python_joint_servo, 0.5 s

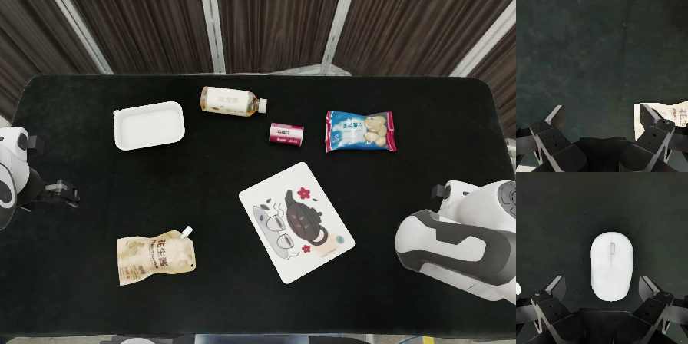R joints 10 -2 -36 -167 -5 165 -52, 311 -390 65, 0 -1 -100, -24 -97 1, 85. L joints 23 -16 6 -158 3 142 -27, 331 433 166, -1 0 -100, 15 -99 0, 85. Camera 149 -7 872, 37 1 -93, 5 -100 1
right.servo_j([0.176, -0.030, -0.623, -2.907, -0.091, 2.881, -0.902])
right.gripper.move(0.085)
left.servo_j([0.397, -0.275, 0.113, -2.762, 0.053, 2.481, -0.469])
left.gripper.move(0.085)

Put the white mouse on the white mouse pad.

right.servo_j([0.165, -0.014, -0.642, -2.890, -0.054, 2.880, -0.976])
